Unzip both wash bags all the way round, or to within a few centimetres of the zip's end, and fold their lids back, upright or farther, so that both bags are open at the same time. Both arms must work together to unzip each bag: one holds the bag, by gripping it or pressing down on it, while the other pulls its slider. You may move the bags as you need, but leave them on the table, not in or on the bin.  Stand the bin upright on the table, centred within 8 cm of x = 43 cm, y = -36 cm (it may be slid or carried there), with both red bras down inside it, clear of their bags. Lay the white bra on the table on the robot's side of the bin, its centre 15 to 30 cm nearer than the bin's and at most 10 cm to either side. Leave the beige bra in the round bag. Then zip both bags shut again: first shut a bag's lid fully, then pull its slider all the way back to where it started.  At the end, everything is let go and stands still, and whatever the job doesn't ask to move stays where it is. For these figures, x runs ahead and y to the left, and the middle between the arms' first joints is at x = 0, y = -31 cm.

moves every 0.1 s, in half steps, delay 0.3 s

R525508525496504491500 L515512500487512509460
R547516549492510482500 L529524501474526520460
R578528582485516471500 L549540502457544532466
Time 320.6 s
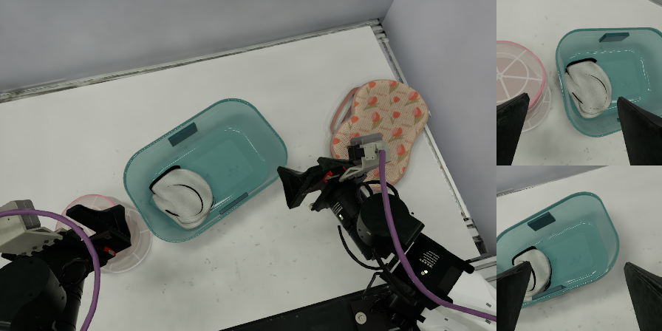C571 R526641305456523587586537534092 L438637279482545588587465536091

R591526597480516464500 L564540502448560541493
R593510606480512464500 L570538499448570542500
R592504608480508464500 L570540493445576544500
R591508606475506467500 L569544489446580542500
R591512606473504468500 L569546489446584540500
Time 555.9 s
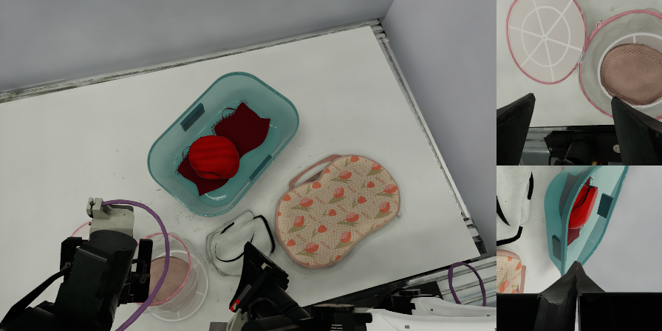C571 R500659269442557558448419527000 L440655259477586545597524504080

L486504556497406454500
L486506556495404455500
L486506554496410460500
L485504552497416464500
L487502544499430473500
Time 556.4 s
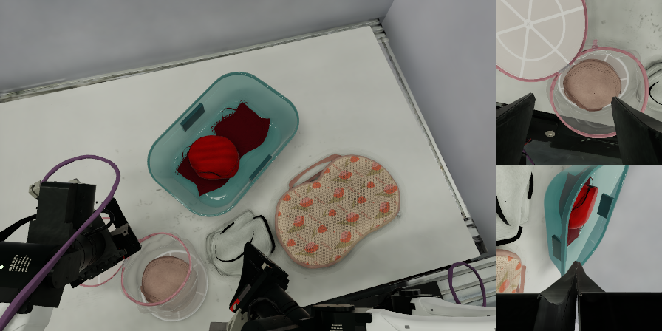C571 R500659269442557558448419527000 L438660266486596525586499552080

L486498540501442480500
L487492534504462491500
L487490528506478500500
L483488525507488506500
L482488522506494510500
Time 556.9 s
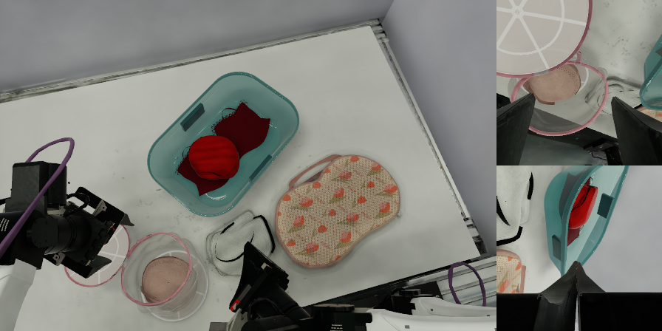C571 R500659269442557558448419527000 L438663272502599515547486587080

L480490522506496510500
L478490521505496512500
L481494518506496510500
L483498510502498509500
L486502505500498506500
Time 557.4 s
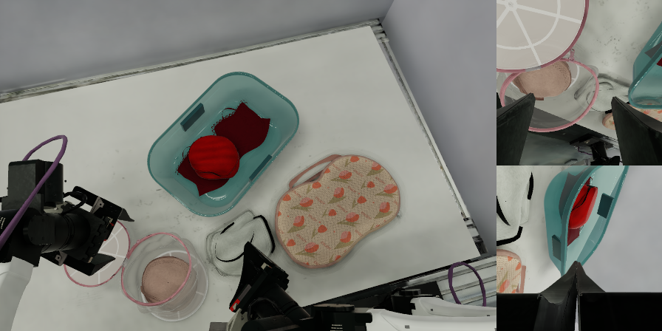C571 R500659269442557558448419527000 L438662273505599516541484590080

L491500504
L495500503
L498500501
hold
hold
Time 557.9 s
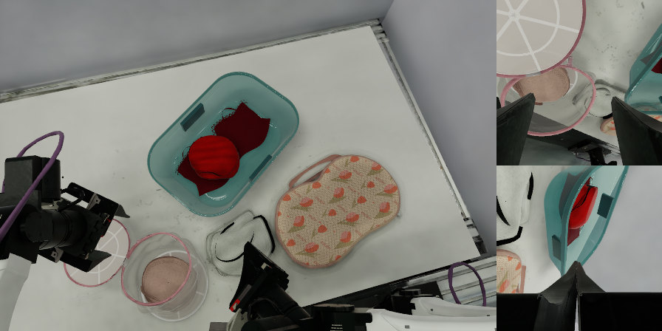C571 R500659269442557558448419527000 L436662275501599516541485590080

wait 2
L487500484500514484480
L475498467498528467480
L460498446514542446486
L462500429528556431500
L475500419553560431500
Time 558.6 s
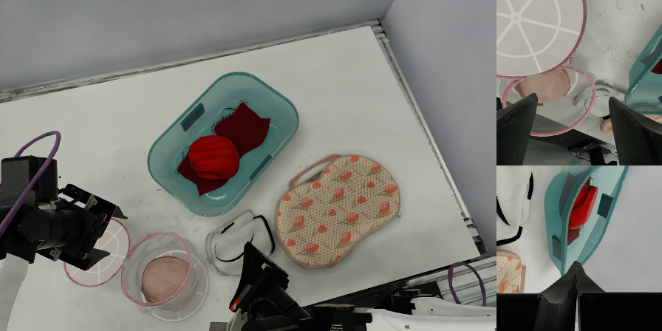C571 R500659269442557558448419527000 L434661275503599517541483590068

L487492420574558436500
L495482431599548453500
L495468445615536469500
L495464455624520490500
L490464466628508508500
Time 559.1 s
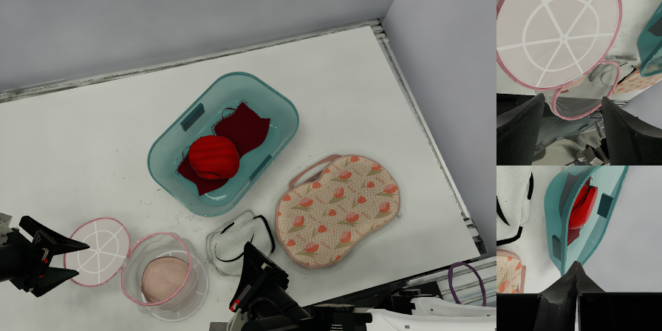C571 R500659269442557558448419527000 L419664262538587531543454578060

L492472475624496523500
L490476483621486537500
L491496487598486537500
L486510488576488536500
L489534493553494526500
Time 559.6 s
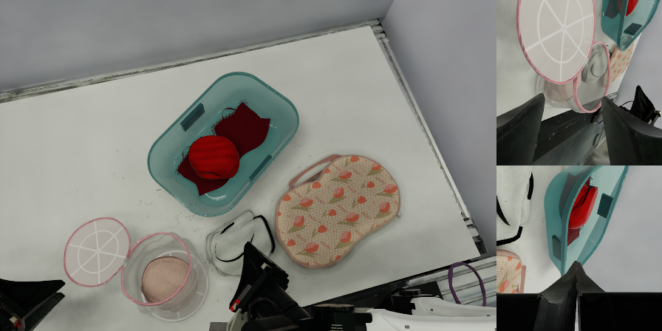C571 R500659269442557558448419527000 L413664250541553574541417537060

L498554493535498515500
L513558514527500509500
L517552531520500509500
L519530556518498509500
L519512573517498504500
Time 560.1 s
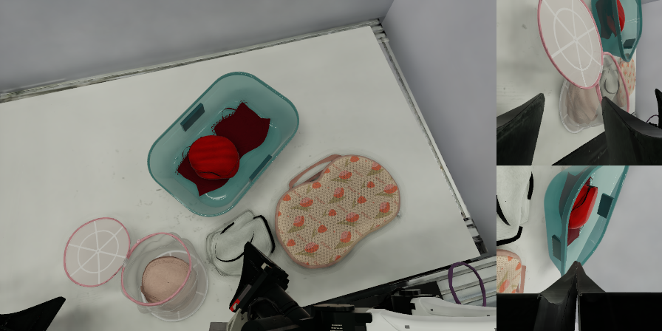C571 R500659269442557558448419527000 L410672245530533590551415514060

L514490582518496503500
L507478584519494499500
L506474582518494494500
L511476579515494491500
L508458564513496499500
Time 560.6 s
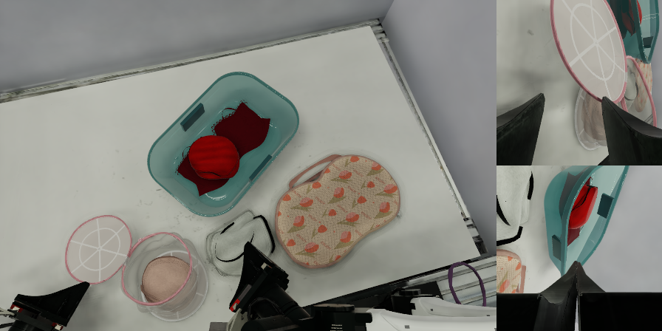C571 R500659269442557558448419527000 L415681254529533590556418512060

L506442551513498505500
L509428531518504527500
L516424518521512547500
L527428509525520564500
L532436504526524577500
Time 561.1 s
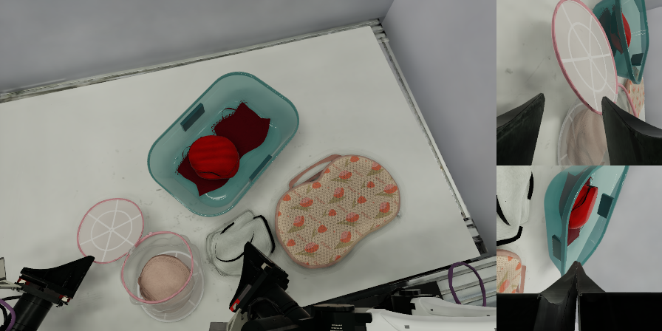C571 R500659269442557558448419527000 L416677265528529592555417509060

L542452496525528581500
L547460493524528585500
L550466490525528587500
L550468490525528589500
L552476489522526590500
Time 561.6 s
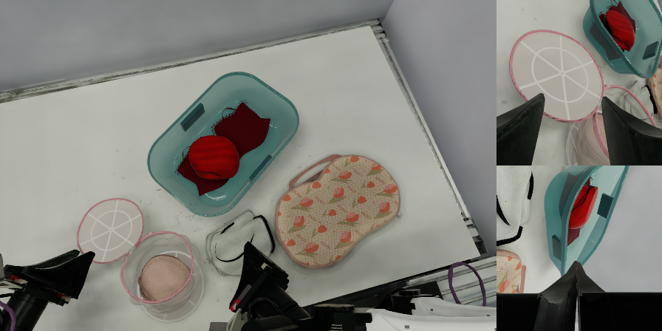C571 R500659269442557558448419527000 L420665267526525593581441493060

L551486486516526591500
L542494488511522579500
L530498489505516569500
L510504492500508548500
L499506496499502529500
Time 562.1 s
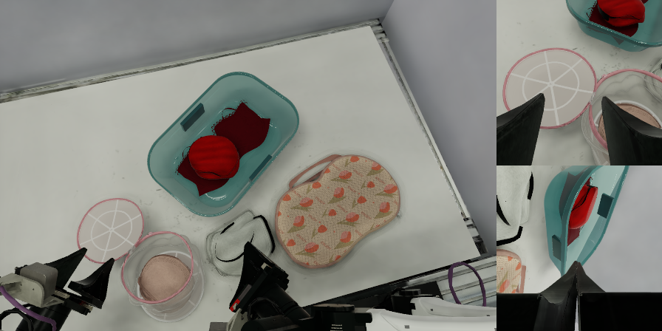C571 R500659269442557558448419527000 L432658266530526592595498470060

L492504498500500516500
L496498499504500509500
L500492500504504507500
L502490500505504505500
L504492501505504505500
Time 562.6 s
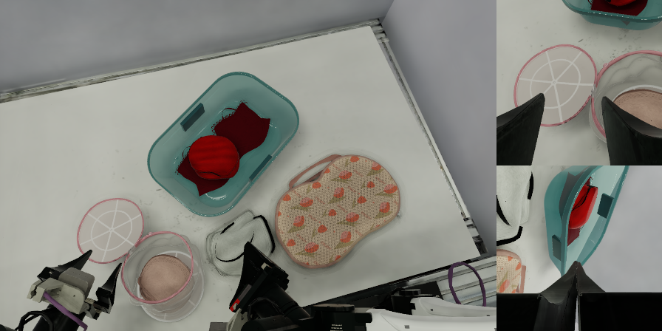C571 R500659269442557558448419527000 L434658264527533591592519465060

L504490501505504503500
L504492501
L501494502
L504494501
L504494501
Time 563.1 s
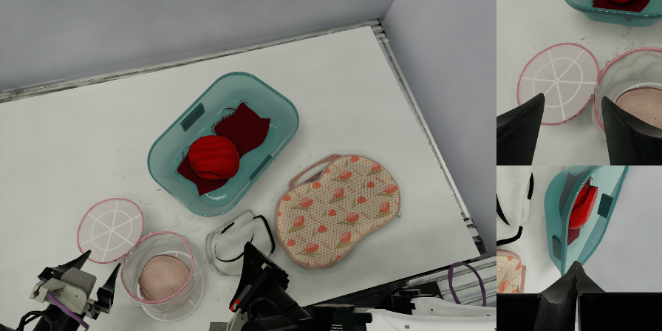C571 R500659269442557558448419527000 L434658264527533591591522465060

L504494501
L504496501
L501496502
hold
hold
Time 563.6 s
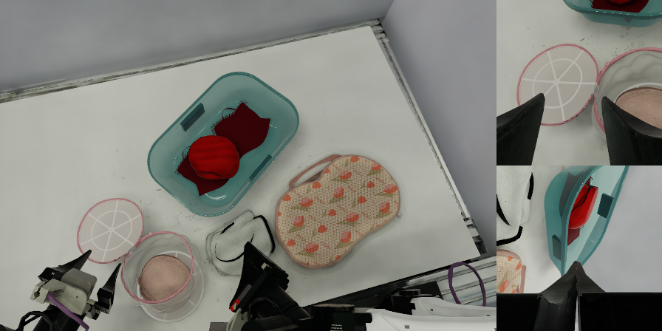C571 R500659269442557558448419527000 L434658264527533590591522464060

hold
hold
hold
hold
L491504496488494481492
